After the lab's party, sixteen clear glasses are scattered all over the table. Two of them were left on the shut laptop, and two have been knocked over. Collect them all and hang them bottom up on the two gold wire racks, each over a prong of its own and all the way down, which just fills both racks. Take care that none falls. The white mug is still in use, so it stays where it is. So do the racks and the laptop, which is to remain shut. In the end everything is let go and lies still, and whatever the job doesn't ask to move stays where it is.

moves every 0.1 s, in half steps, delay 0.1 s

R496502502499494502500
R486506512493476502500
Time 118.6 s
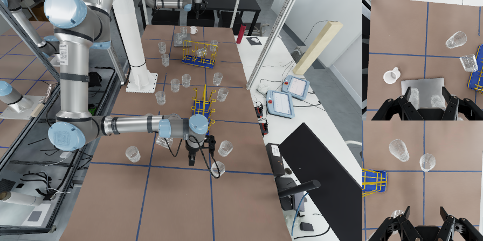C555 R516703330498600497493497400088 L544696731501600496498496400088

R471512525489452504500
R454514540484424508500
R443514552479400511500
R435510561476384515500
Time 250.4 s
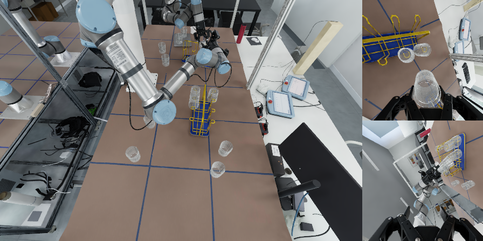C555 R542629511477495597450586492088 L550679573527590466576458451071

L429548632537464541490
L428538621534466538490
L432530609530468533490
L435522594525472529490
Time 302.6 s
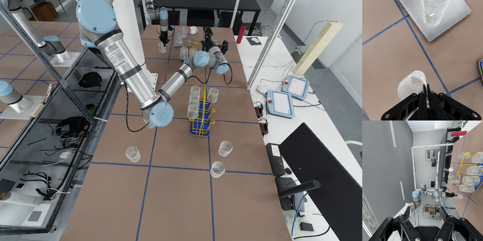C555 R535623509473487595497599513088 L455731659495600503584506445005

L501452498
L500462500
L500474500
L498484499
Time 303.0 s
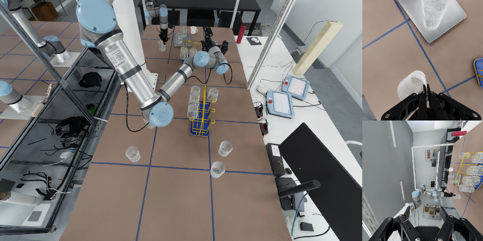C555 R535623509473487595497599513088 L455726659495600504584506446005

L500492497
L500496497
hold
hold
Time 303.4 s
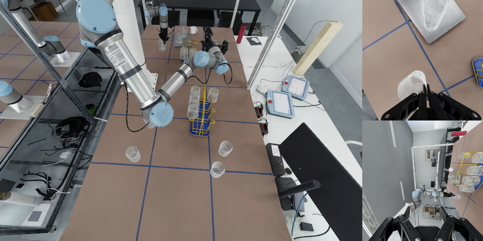C555 R535623509473487595497599513088 L455724659495600504584506446005

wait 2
L502502494497502500495
L511502476492506497495
L524504443484514495495
L541506403476522492495
L560502359465532486495
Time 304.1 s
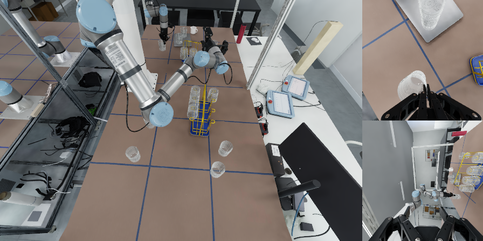C555 R535623509473487595497599513088 L456724656496600501582504443005

L579494321457542480495
L598480283449552474495
L619462253444560465495
L597464302455548470495
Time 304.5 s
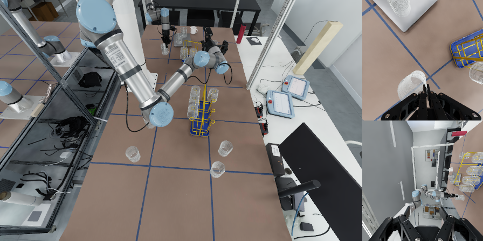C555 R535623509473487595497599513088 L463724641500599488574491433005

L610442284454552462495
L623416267452556453495
L599426311462546461495
L616396286458552450495
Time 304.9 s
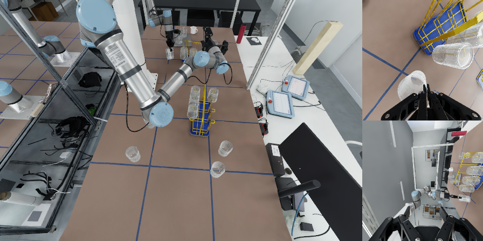C555 R535623509473487595497599513088 L476718614509594467555467423005

L628364271453558439495
L604384315463546449495
L617348295459552438495
L586382352471538452495
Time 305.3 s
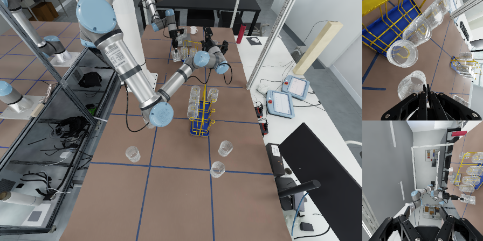C555 R535623509473487595497599513088 L491704586519582445524442422005

L597344330467542442495
L607306315465546428495
L586336349471538440495
L591300338469540428495
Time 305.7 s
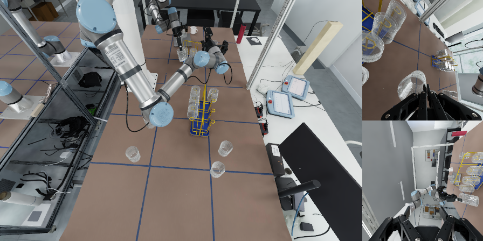C555 R535623509473487595497599513088 L502689568525570433500431428005

L589274339468540420495
L567316373474532435495
L566290371474532429495
L558280378474530425495
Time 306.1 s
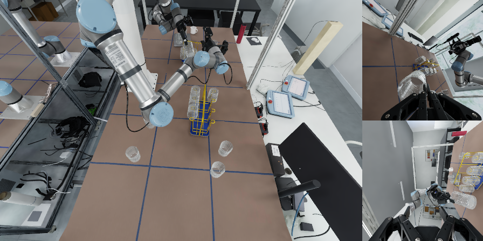C555 R535623509473487595497599513088 L513662547531550419463427442005

L545324406479524441495
L539312409480522437495
L530316418482520438495
L526318424482518441495
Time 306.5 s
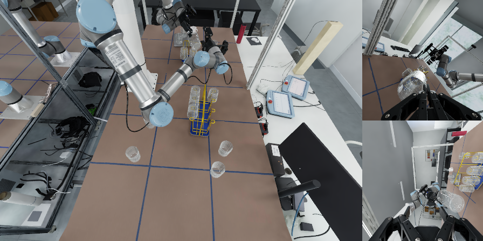C555 R535623509473487595497599513088 L519642536533535412441435452005

L520336435484516445495
L514372453489512459495
L507414468492508471495
L505450481495504484495
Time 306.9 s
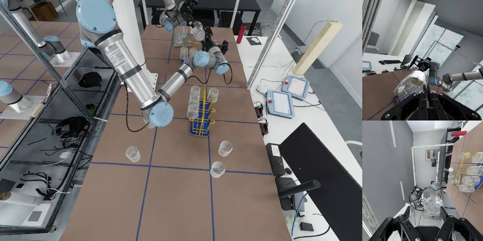C555 R535623509473487595497599513088 L522620527533520408423449462005

L503472490496502492495
L502486494
L501492496
L501494498
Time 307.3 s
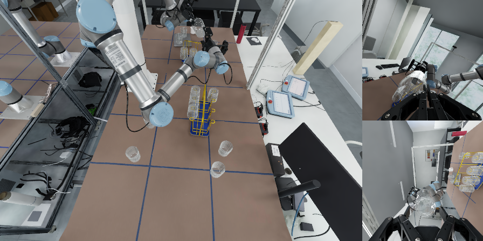C555 R535623509473487595497599513088 L522616525532517407420452463005

L501496498
hold
hold
hold
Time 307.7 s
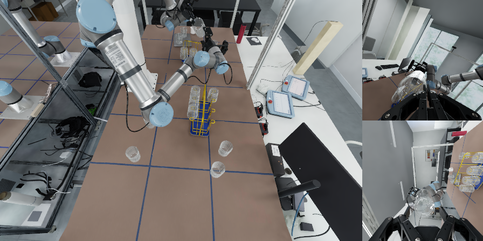C555 R535623509473487595497599513088 L522616525532516407420452464005

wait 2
R497498510 L503504490
R494498518 L506506479
R492496527 L509508472
R488496531 L511510466
R491496528 L509510469
R493496520 L506508479
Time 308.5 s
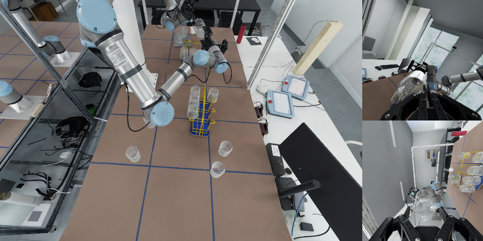C555 R535622511473487595497599513088 L524616522533516407420452464005

R495498514 L503504487
R497498508500500500493 L500502493
R496500505500500500493 L498502496
R498500503500500500460
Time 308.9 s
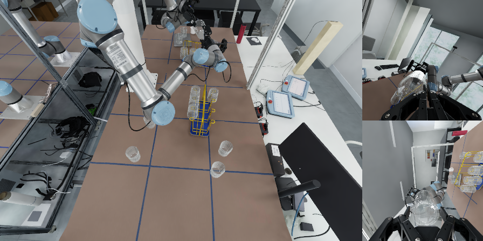C555 R534622512473487595497599513088 L524617520533516407420452464005

R498500503500500500460
R499500502500500500460 L498500499500500500540
R499500502500500500460 L498500499500500500540
R500492493500500500470 L497492508500500500540
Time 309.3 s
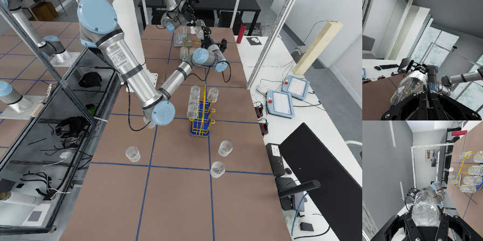C555 R534622513473487595497599513071 L524617520532516407420452464005

R504484485500498500470 L496482515500500500540
R507478478500500500470 L493474522500500500540
R510472470 L494468531500500500540
R510472467 L494466534502500501540
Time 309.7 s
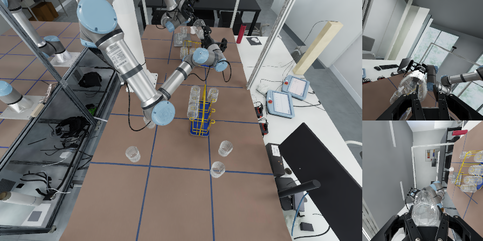C555 R534621512473487595497599513071 L523615521532516407420452464045

R511472466 L493464535502500501540
R509478472 L495470529502500501537
R507484478 L497480520500500500524
R504490485 L499488514500500500509
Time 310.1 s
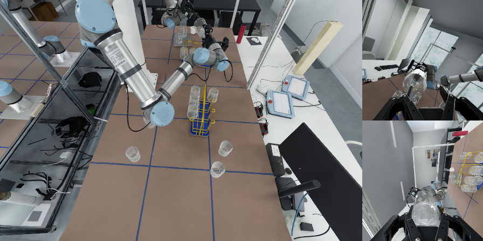C555 R535618509473487595497599513071 L522611524532516407420452464082

R503494490 L500494510
R503498492 L501498506
R502500494 L501498506
hold
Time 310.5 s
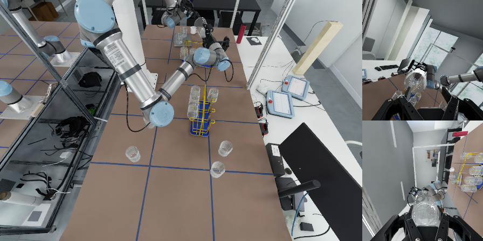C555 R535617508473487595497599513071 L522610525532516407420452464088

hold
hold
hold
hold
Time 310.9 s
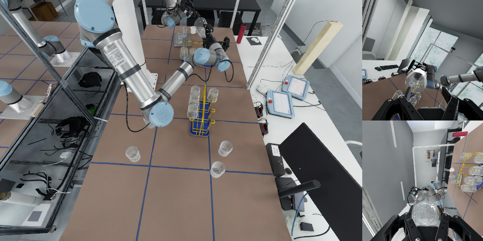C555 R536617507473487595497599513071 L522610526532516407420452464088

R497504500
R491514496496496499490
R478530486490492497490
R464548475481488495490
R449570461471484495490
R437590444460482492490
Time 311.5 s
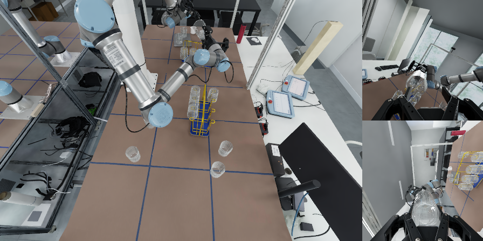C555 R534619506471489595497599510071 L522610526532516407420452464088

R426608428453480489490
R421628412446478489490
R418642394438478485490
R419654375432480483490
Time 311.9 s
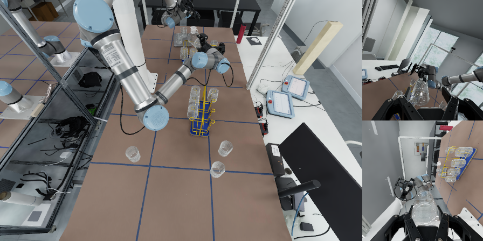C555 R525632498463509592501600490071 L522610526532516407420452464088

R424664356426482481490
R433668338420484479490
R444668321417488477490
R454664306414490474490
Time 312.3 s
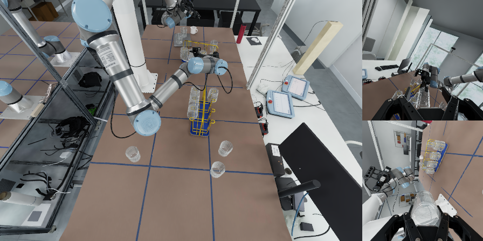C555 R517649484457534584509594466071 L522610526532516407420452464088

R469656294413494471490
R481644284413498469490
R495628280416502465490
R506610278418506462490
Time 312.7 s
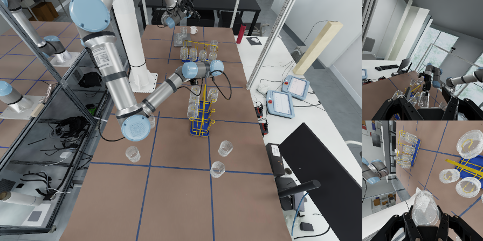C555 R511672458461569561521571433071 L522610526532516407420452464088

R520592281421510462490
R527572287425512460490
R533554299430514459490
R535536313436514461490
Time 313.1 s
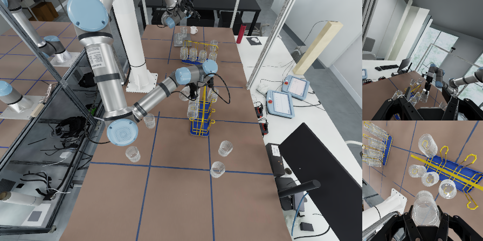C555 R513684431475590534527541413071 L522610526532516407420452464088

R536520331444514465490
R533508352452512468490
R531500375459512471490
R525496401468508476490
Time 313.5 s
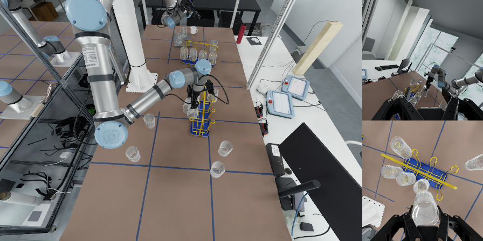C555 R516688412489598514527517405071 L522610526532516407420452464088

R519496429476506482490
R511496456486504489490
R507496475492502494490
R504496488
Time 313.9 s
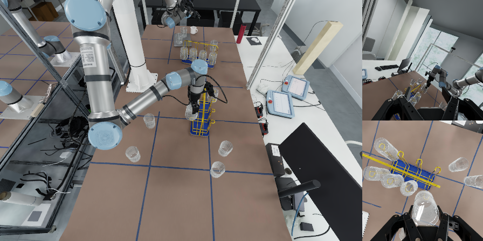C555 R519688400498600501524501403071 L522610526532516407420452464088

R501498496
hold
hold
hold
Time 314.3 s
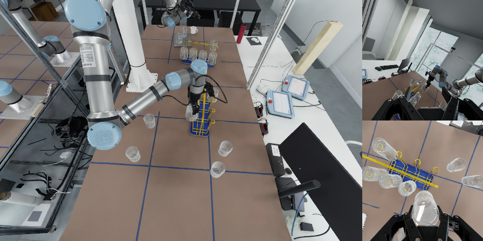C555 R520687399499600500524500403071 L522610526532516407420452464088

hold
R504510501
R508522499
R508534499
R506544499
R503548500
R503550500
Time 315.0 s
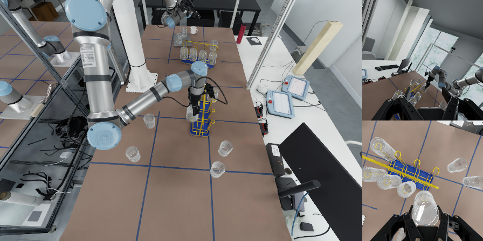C555 R520690399500600500524500403071 L522610526532516407420452464088

R500552500
R500552500
R500552500
R500544500
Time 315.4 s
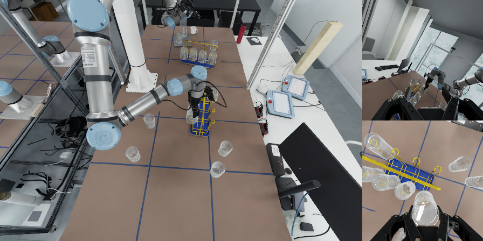C555 R521696399500600500524500403071 L522610526532516407420452464088

R498544499
R498544499
R498548499
R498550499
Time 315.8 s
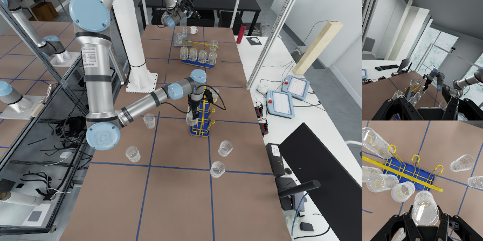C555 R521701399500600500524500403071 L522610526532516407420452464088

R500552500
R500552500
R500552500
R498544499
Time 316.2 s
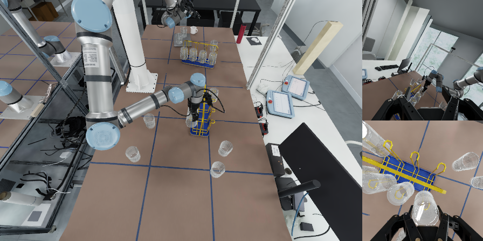C555 R521707399500600500524500403071 L522610526532516407420452464088

R498534499
R498524499
R498516499
R501512498
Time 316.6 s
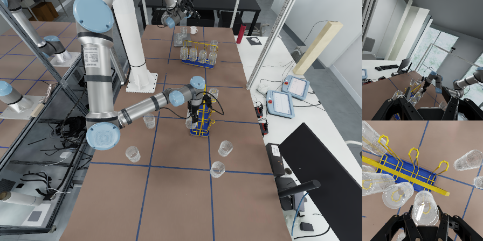C555 R521711399500600500524500403071 L522610526532516407420452464088

R501508498500500500514
R500506500500500500509
R500494500500500500509
R498480499500500500509
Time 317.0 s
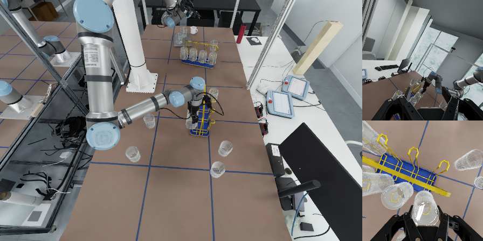C555 R521712399500600500524500403072 L522610526532516407420452464088

R498468499500500500507
R498458499
R500452500
R500450500
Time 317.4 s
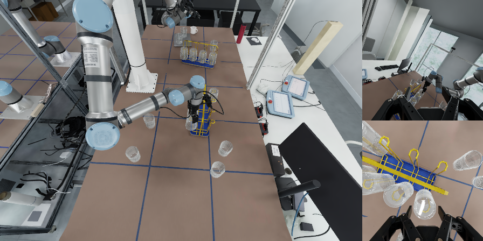C555 R521710399500600500524500403080 L522610526532516407420452464088

R502462501
R502460501
R502460501
R500456500
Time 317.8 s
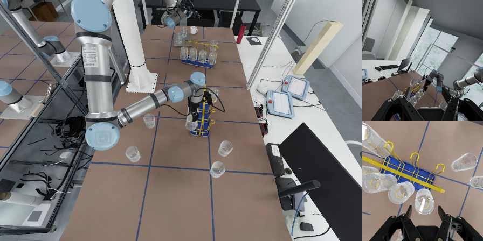C555 R521704399500600500524500403080 L522610526532516407420452464088

R500452500
R500450500
R500450500
R500460500
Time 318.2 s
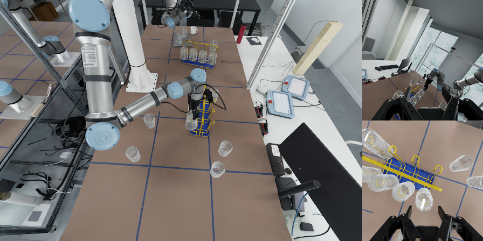C555 R521699399500600500524500403080 L522610526532516407420452464088

R502472501
R502484501
R502492501
R500496500
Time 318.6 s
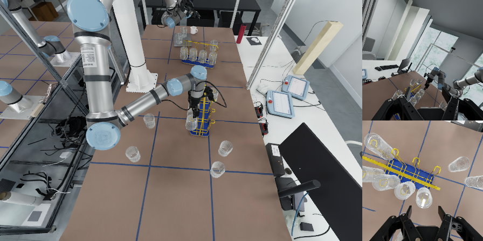C555 R521695399500600500524500403080 L522610526532516407420452464088

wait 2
R493506502
R476528505497498500500
R448558508496494502500
R411592510493490502500
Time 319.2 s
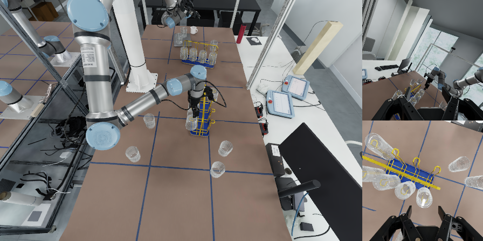C555 R520695399500600500524500403080 L522610526532516407420452464088

R373620514493486502500
R339636515493482502500
R309638515493480502500
R286626513496478502500
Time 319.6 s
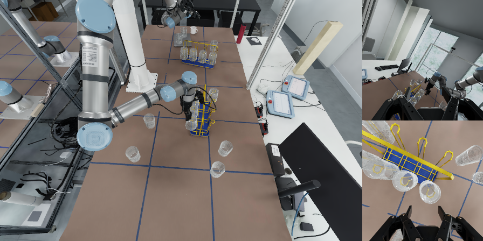C555 R507708401499600497529497404080 L522610526532516407420452464088

R272606512500478500500
R269578509504480501500
R276548507510480500500
R291520506512484501500
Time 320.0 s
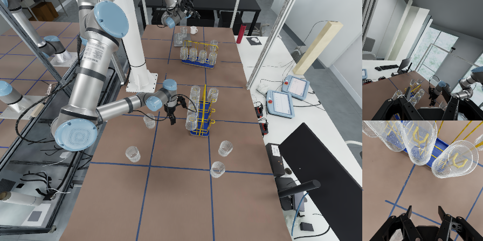C555 R484721402499600496537496407080 L522610526532516407420452464088

R314496506514486501500
R344480506515490504500
R375474505513492503500
R412474503510494503500
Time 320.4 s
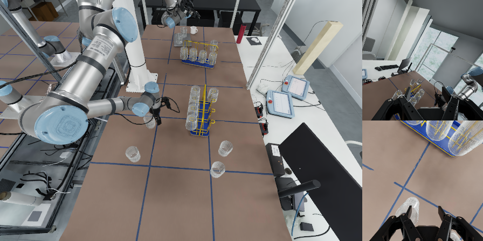C555 R457724403498600501544502410080 L522610526532516407420452464088

R443482502506496502500
R467488500
R483494499
R493496500
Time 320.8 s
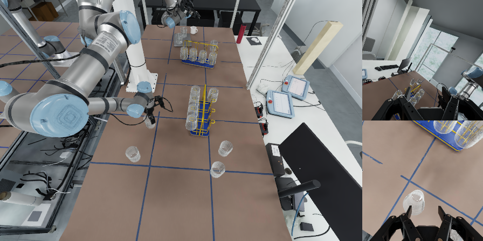C555 R449721404497600505545505411080 L522610526532516407420452464088

R496498499
hold
hold
hold
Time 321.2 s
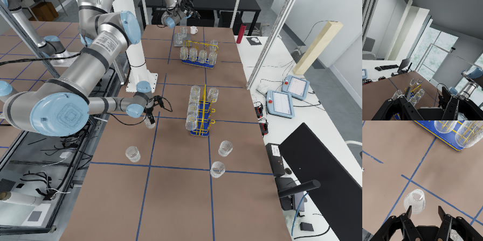C555 R448721404497600505546505411080 L522610526532516407420452464088

hold
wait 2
R500512500500500500460
R499524502500500500460
R499536502500500500460
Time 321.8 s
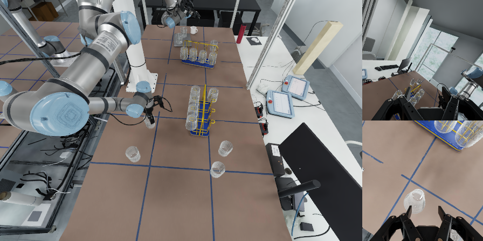C555 R448721404497600505546505411080 L522610526532516407420452464088

R499544504
R499548504502500501464
R499550504502500501479
R499548504500500500491
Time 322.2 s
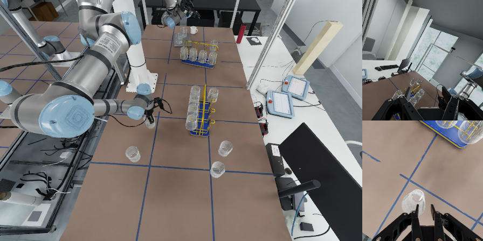C555 R448726404497600505546505411040 L522610526532516407420452464088

R499546504501500498491
R498542503
R498530503501500498470
R498520503500500500470
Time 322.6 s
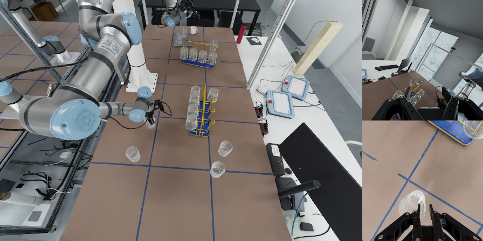C555 R448731404497600505546506411030 L522610526532516407420452464088

R500510503500500500470
R500504503
R502490501500500500483
R500478500500500500495
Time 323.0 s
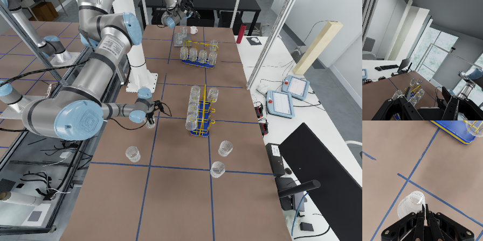C555 R448733404498600505546506411006 L522610526532516407420452464088

R500466500500500500495
R500456500500500500495
R500452500
R500452500
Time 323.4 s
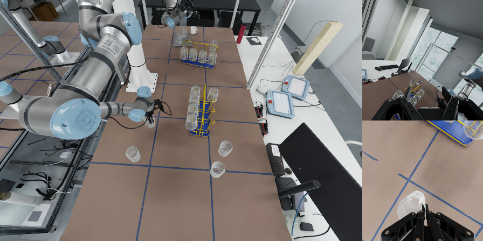C555 R448729404498600505546506411006 L522610526532516407420452464088

R500462500
R500474500
R501484498
R501492498
